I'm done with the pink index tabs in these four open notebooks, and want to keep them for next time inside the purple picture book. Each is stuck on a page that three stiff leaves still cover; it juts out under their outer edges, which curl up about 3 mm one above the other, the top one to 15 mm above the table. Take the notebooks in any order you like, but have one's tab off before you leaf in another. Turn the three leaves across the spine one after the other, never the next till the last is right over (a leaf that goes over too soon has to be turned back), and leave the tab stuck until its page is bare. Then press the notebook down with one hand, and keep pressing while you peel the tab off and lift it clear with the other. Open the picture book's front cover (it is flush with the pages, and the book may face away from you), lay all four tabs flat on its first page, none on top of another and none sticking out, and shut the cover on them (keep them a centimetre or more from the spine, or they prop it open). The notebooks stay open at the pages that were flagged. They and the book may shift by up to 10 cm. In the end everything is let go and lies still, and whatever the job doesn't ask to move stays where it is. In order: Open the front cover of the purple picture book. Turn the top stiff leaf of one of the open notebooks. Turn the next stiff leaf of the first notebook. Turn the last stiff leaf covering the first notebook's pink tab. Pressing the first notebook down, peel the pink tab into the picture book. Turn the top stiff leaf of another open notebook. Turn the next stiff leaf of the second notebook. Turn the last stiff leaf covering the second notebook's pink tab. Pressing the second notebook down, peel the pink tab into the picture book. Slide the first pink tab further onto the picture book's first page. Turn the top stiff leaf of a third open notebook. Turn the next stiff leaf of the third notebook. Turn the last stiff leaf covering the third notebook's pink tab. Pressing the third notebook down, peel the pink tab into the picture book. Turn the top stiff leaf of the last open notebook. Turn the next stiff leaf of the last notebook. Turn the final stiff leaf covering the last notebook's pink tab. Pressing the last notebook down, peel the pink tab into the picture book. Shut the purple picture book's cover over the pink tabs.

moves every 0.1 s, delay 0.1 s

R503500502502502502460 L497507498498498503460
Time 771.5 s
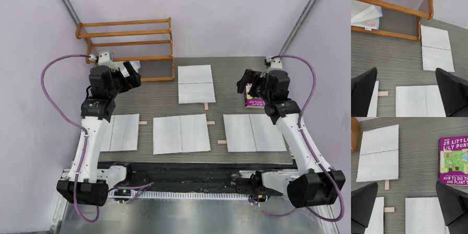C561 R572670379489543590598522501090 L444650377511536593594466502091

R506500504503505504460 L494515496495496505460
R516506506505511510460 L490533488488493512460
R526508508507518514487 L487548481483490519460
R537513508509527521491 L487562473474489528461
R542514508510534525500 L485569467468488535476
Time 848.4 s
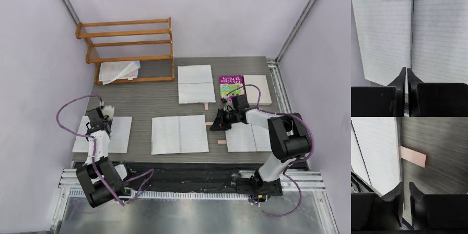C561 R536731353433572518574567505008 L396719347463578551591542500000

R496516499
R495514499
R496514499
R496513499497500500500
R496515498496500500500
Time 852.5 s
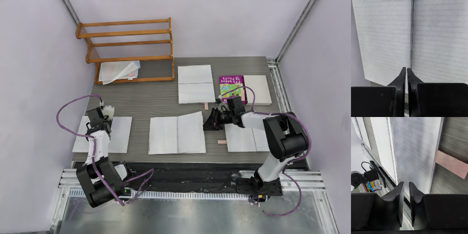C561 R523724352418555515555583501007 L396719347463578551591542500000

R491493504498506499493
R479484504497507499500
R467476504499506499500
R455465506502505500500
R448454512505505501500
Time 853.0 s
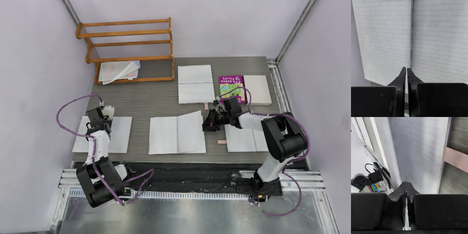C561 R518723350418556513556583494000 L396719347463578551591542500000

R444453515507506502500
R442457515507506503500
R440471512506505502500
R439483511505505502500
R447498509504503500500
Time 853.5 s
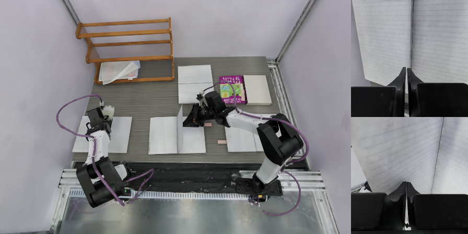C561 R496710351416553514553585499000 L396719347463578551591542500000

R458508505503502498500
R490508503503501495500
R517506503504500493500
R546502503505500490500
R566502500505498486500
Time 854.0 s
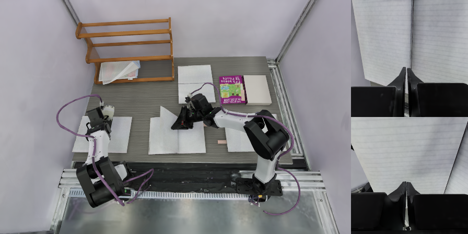C561 R486715349418557511557582499000 L396719347463578551591542500000

R580502499505498485500
R581502497506496485500
R579511493505495486500
R577519491503494486500
R571522491502495487500
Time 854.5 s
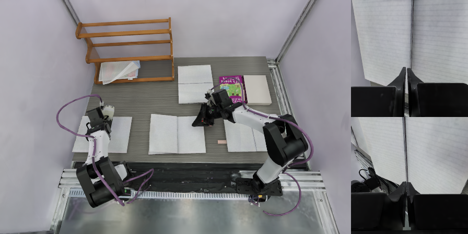C561 R514716353428567516568573500000 L396719347463578551591542500000

R564521493502496489500
R546514493502497493500
R531507494502499495500
R516501493502498498500
R507497493502497499500
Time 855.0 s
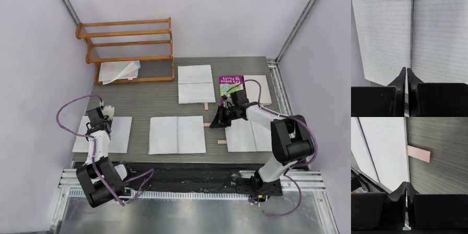C561 R535724354436575517575566498000 L396719347463578551591542500000

R504496493502497499500
R502496493502497499500
R502495493
R502495494
R502496495
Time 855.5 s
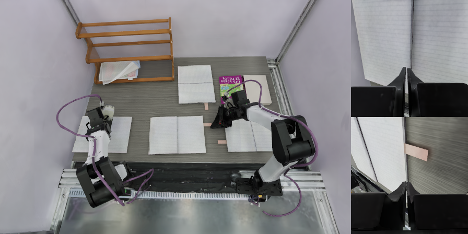C561 R535724353436575517576565500000 L396719347463578551591542500000

R501498496
R500501497
R500502498
hold
hold
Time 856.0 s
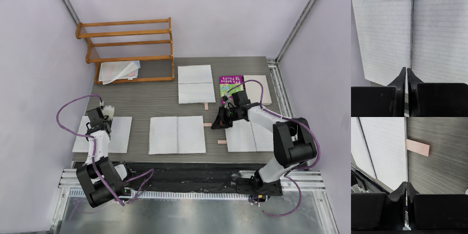C561 R536723352436575517576565501000 L396719347463578551591542500000

hold
R495502505501501504500
R491504509503501507500
R487512507503501509500
R485519505503501511500
R486527502501501507500
R489530502500501503500
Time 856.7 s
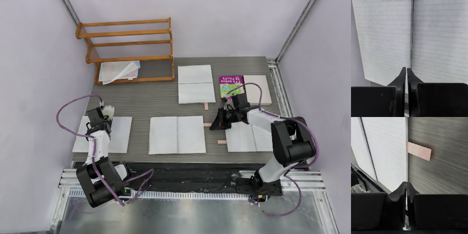C561 R534726351431571518572569503000 L396719347463578551591542500000

R490524504
R490519504501501500500
R492516504
R493514504
R494513504
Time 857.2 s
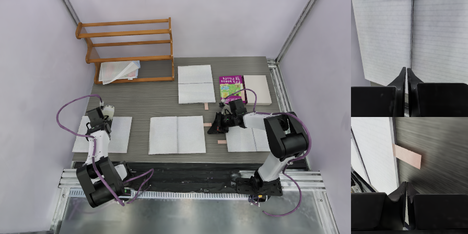C561 R532734350430570517571570502000 L396719347463578551591542500000

R495513503499502499500
R495514502
R495515502
R494516501498502498500
R494517500498502497500
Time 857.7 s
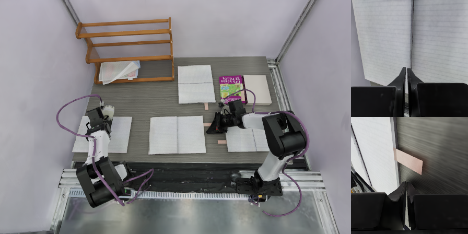C561 R531734351429568518569572503000 L396719347463578551591542500000

R493517500498502496500
R492517500498502496500
R491514501498502496500
R490511503498502496500
R491507502498502495500
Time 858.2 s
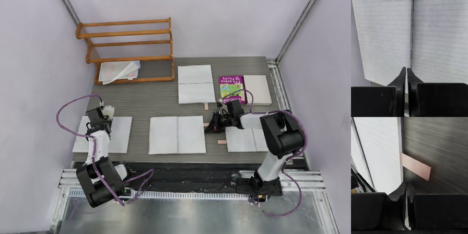C561 R528734352427566518568573503000 L396719347463578551591542500000

R492503501498502495500
R493501501498502495500
R493499500497502495500
R492495500497502496500
R491491500498501497500
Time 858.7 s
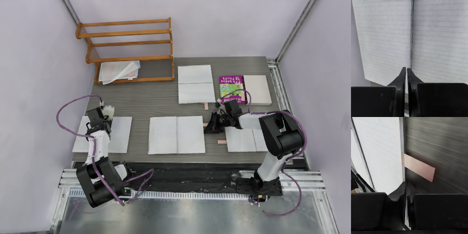C561 R526734351429568518570572502000 L396719347463578551591542500000

R487483501499500502500
R484474504501499506500
R483467509503501513500
R483462512504501519500
R483467509503501521500
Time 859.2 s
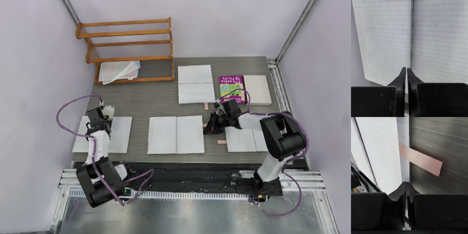C561 R524731349428567515568573500000 L396719347463578551591542500000

R486476505501501520500
R490486502499501514500
R493489503500501509500
R494490506501501506500
R496493506501501504500
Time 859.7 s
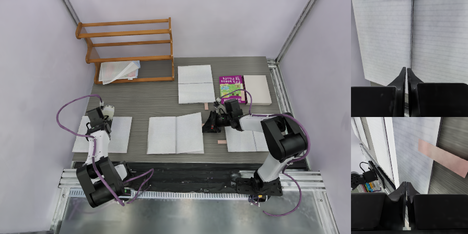C561 R521726349418555515556583500000 L396719347463578551591542500000

R497495505501501504500
R498496505501501503500
R498497505
R499499503
hold
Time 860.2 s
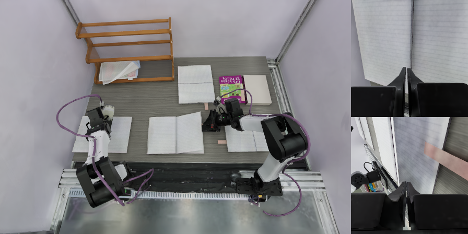C561 R520724350416552516553585501000 L396719347463578551591542500000

hold
R500502500
R501503500
R501503500
R501502499
R500502499
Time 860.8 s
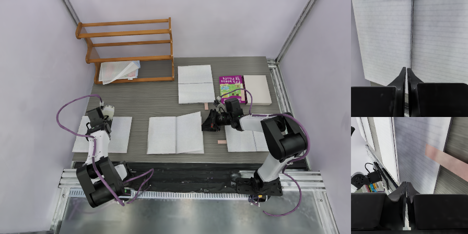C561 R520724351416552517552585501000 L396719347463578551591542500000

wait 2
R497498500498503499534 L506502496498502499500
R493495501496506498534 L513503492496503497500
R482485502496506498529 L528501487494508495500
R472476503497506497500 L541499483492513493500
R459465505500505498500 L559494481492523491500
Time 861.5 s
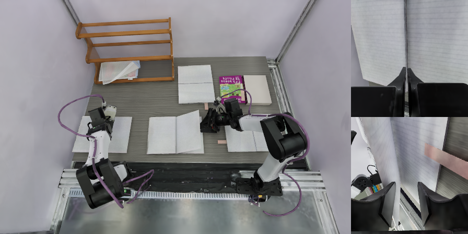C561 R518724350417553516553585495034 L399719346467580550591541495000

R451454511503505499500 L572491480491531489500
R445454514506505500500 L582490482492540487500
R442459514506506500500 L586488483492546486500
R440472512505505500500 L585490484493549485500
R439486510504505500500 L584492484493551485500
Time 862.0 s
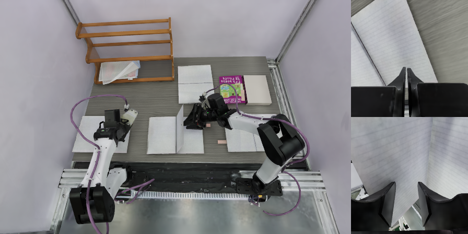C561 R498711350416552517552585498034 L426714342499584554583531454000

R449501508502503498500 L582493484493551485500
R458507505502502498500 L581493485494552485500
R479503505506498497500 L582494485494552485500
R496499505510494497500 L582494484495552484500
R515500505516486494500 L585495484495552484500
